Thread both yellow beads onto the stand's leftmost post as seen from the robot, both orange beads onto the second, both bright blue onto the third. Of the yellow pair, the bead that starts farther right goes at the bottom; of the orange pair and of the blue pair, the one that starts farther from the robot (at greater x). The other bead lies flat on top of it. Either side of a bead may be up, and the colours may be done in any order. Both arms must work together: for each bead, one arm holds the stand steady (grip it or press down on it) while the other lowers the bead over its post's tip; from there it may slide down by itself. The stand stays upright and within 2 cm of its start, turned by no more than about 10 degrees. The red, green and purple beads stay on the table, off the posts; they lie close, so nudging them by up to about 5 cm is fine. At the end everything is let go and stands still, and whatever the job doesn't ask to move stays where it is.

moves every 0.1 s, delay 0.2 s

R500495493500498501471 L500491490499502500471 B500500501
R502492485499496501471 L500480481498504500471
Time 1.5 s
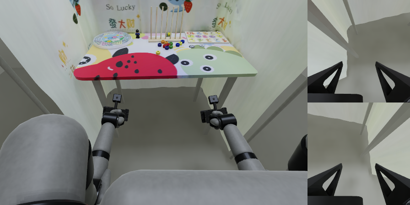C546 R582664378513567573598479502089e574608262 L443663379486567573598520500089e454608262

R503489481499495501483 L501473479497505499483
R504491478498495501500 L501471480497505499500
R504489480498495501500 L501468483497505499500
R505494487498497500500 L499480490498503500500
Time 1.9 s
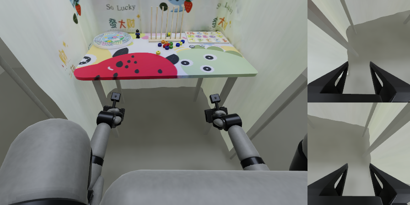C546 R581658375507566575598481508058e577608257 L444654373491569572598520494058e450608257

R503488487499496501500 L501472490497504500500
R501479483499494502500 L504458485495506499500
R503471484499492502500 L506443487497508499500
R503472485498492501500 L507441491497508499500
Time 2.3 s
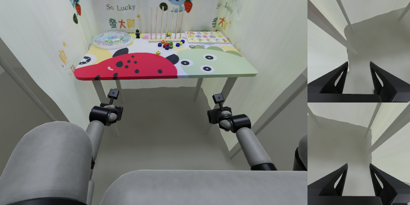C546 R580651370500566575598483515059e582608251 L445644367496573569597519487059e444607253

R501471487498492501500 L510444491496508499500
R499470488499492502500 L510442493497508500500
R499470490499492502500 L513441494497508500500
R499471491499492502500 L515442494497508500500
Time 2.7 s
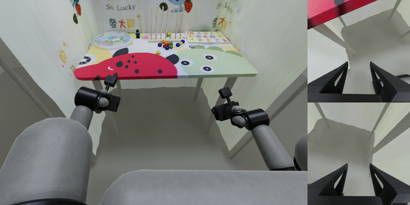C546 R580637365489566574596486526059e590604246 L448622363504576564595516475059e435600256

R498470493499491502500 L518441495497508500500
R498469494499492502500 L514441495497507501500
R497468496499492502500 L517441494496507501500e481442521
R495466498499491502500e513459500 L520437496498510501500e487438517
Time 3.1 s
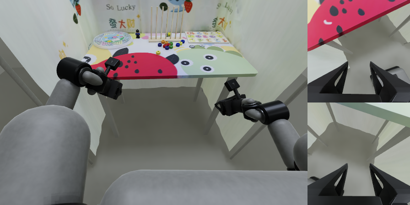C546 R579624363478565572592490537059e596600245 L456602360514579559592512463059e426588265

R498476499499495500500e508456497 L513459497497503502500e499454507
R499470502501495500500e505455498 L514463498498504501500
R500481501e499461496 L512478496497502501500
R501489500e496463495 L506482498498497502500
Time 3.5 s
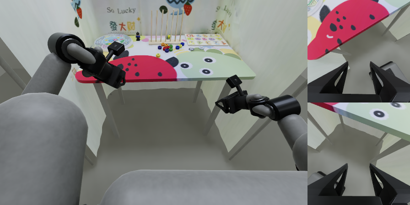C547 R575617365470565570589493545059e597593249 L461586364522581555586510451059e418573278

R498484498499497500500e498461497 L513471498499502501500
R499485498e498462496 L517476495497501501500e508469502
R498474501500495500500e500459500 L522464498499505500500e507462508
R499483501499497500500e498461500 L516473499499502500500e510468504
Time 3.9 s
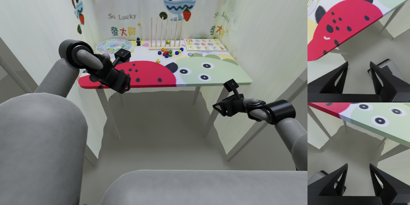C546 R578617366465564568587495550059e604588249 L470586362523583551585509448059e425570277

R502487502e495464499 L510482499498498501500e511475499
R499481502500497500500e497462501 L516475499498502501500e510468504
R500481502e496463500 L518479495496501501500e510470503
R495475503500495501500e497461504 L526468498499505500500e513466508
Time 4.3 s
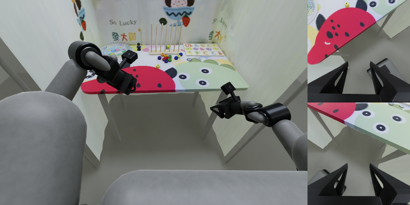C546 R576627362460564566584496554059e605592246 L476595357525583550583508445059e427576274

R497483502499497500500e495463503 L519476499498500501500e513472504
R495472506501495500500e497461506 L529473498498504499500e516469508
R498480504500497500500e495463504 L517478500498501501500e514472504
R501486503e492466502 L511485498498498502500e514476498
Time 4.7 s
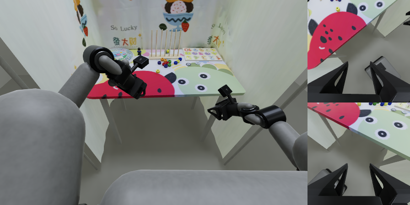C546 R572631368455563563580498559059e604591252 L484597360529584545579505439059e429577281

R499487504500498499500e492466504 L513484500498498502500e516476500
R491481505500496500500e492465507 L529483496496501501500e520474505
R488473508501495501500e492463510 L537478495496503500500e523471509
R495477508502497500500e491465508 L522479500e519473503
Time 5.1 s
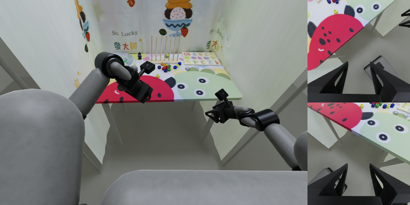C546 R567636367453564561579499562059e599590252 L488603359530586542577504436059e430579283

R494484508501497500500e490469509 L521483500499500502500e520476503
R491488507500496501500e489473510 L525487498498501502500e520478505
R488485508500496501500 L528489495497503500500
R492483509501497500500 L521488499498502500500
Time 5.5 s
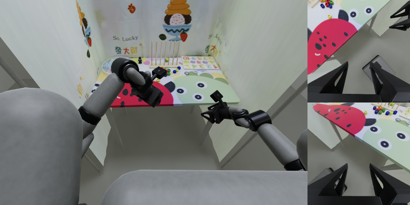C546 R565638368448562558575500567059e600588254 L501605356531587539575503434059e439580283

R494486507 L516490500
R496494505501498500500 L513493500499501500500
R496498503 L511493500499502500500
R497496504 L509496500
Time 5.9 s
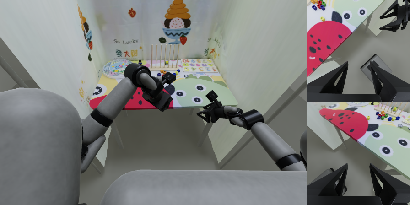C546 R563644372446561557573500569059e598594258 L510614357533588535572501431059e445586287

R498497504500499500500 L509496500
R498499503 L509496500500501500500
R498499503500499499500 L508497500
R498499503 L507497501499501501500
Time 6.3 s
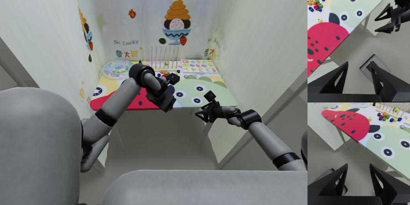C546 R562643368444561556572501570059e598592255 L515613352534588533570500429059e448585284

R500498502 L505495500
R502497502 L502496500
R502499501 L501496501
R502500501 L501497501
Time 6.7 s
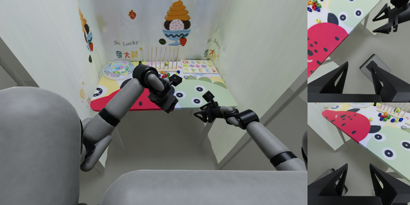C546 R561645369444561556571501570059e597592256 L517615352533589532570500429059e450585285

L501497501
L501497500
L501498500
hold
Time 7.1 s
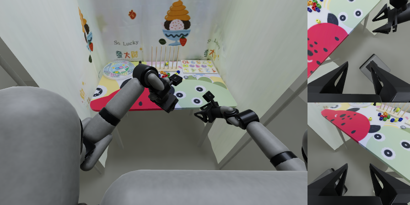C546 R561645369444561556571500570059e597592256 L517614352533589532570500428059e450585285

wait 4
B505500500
B510499500
B514499500
B518499500
B519499500
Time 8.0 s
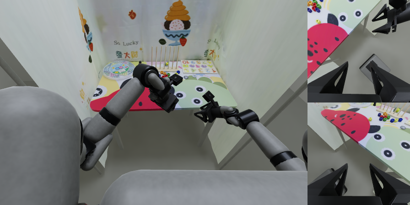C546 R561645370444561556571500570059e597592257 L517614352533589532570500428059e450585286

B519498500
B519498500
B519498500
B519498500
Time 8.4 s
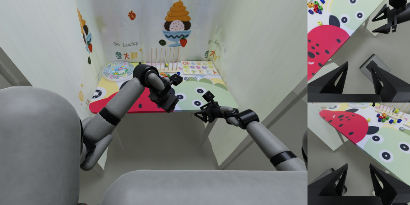C546 R560647373444561556571500571059e597594260 L516616355533589532570500429059e450587288

B519498500
B519498500
B519498500
B519498500
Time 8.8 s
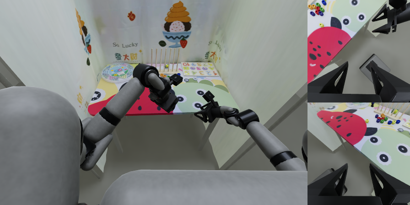C546 R559646374443561555570500571059e597593261 L516615356533589533571500429059e450585288

B519498500
B519498500
B519498500
B518497500
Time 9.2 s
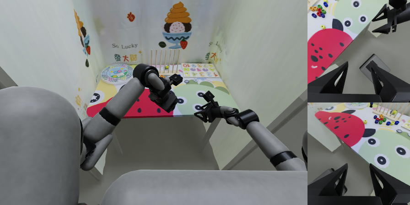C546 R562646375444561556571500571059e599593262 L518615358533589532570500429059e451585291

B518497500
B519497500
B519498500
B519498500
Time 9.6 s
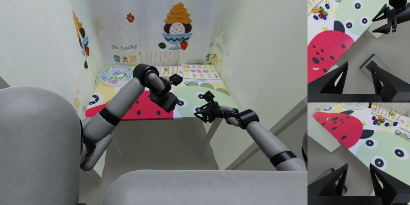C546 R559646373444561556571500570059e595594261 L515615356533589532570500428059e448586289

B519498500
B519498500
B519498500
B519498500
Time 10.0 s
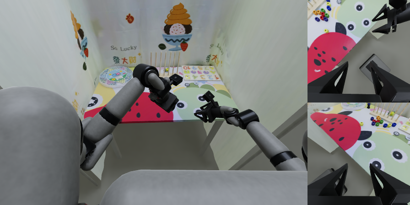C546 R560646372444561556570500571059e597593259 L516615354533589532570500429059e450586287

B519498500
B519498500
B519498500
B519498500
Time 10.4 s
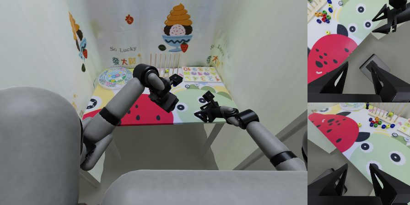C547 R560648373444561556571500571059e597596260 L516618355533589532570500429059e449588288

B519498500
B519498500
B519498500
B519498500
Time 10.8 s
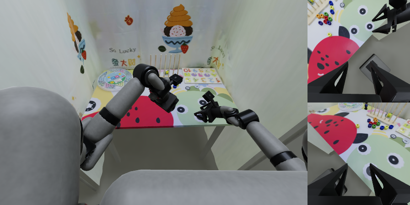C545 R559642372445561557572500570059e595590259 L515612355534589532569500428059e448582289

B519498500
B519498500
B519498500
B519497500
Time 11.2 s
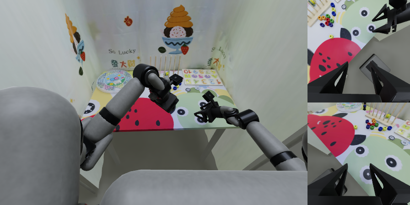C546 R560646375444561555570500571059e598593263 L517615357533589533571500429059e451586290

B519497500
B519497500
B519498500
B519498500
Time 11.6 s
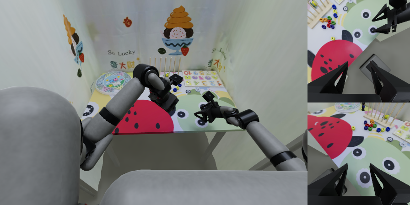C545 R556650375444561556570500571059e593598262 L512620357533589532570500429059e446590290

B518498500
B518498500
B518498500
B519498500
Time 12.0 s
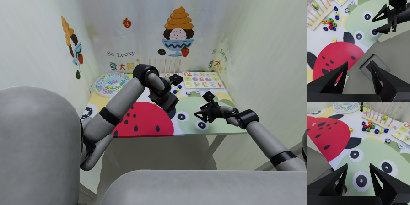C547 R560648372444561555570500571059e598595260 L517617354533589532571500429059e450588287

B519498500
B519498500
B519498500
B519498500
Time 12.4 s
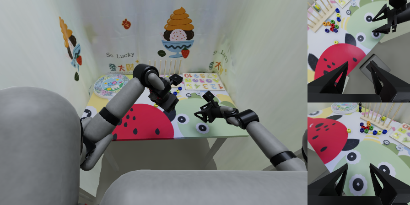C546 R558644375443561555570500571059e596591262 L515613356533589533571500429059e449584289

B519498500
B519498500
B519498500
B519498500
